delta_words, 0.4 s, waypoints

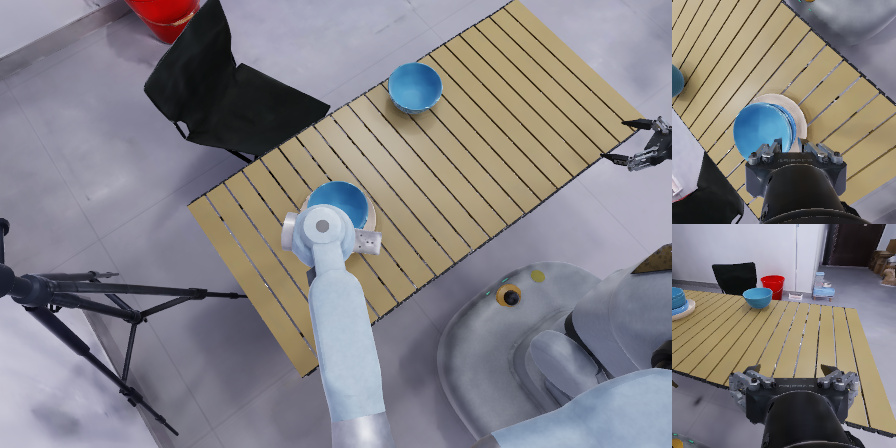R 630 921 490, -64 59 50, 62 2 78, 104. L -8 913 253, 4 96 27, -15 27 -95, 29. Camera 1035, 0 96 29, 100 0 0

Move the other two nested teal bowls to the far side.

L down 40 away 7 tipnear 1 open 1
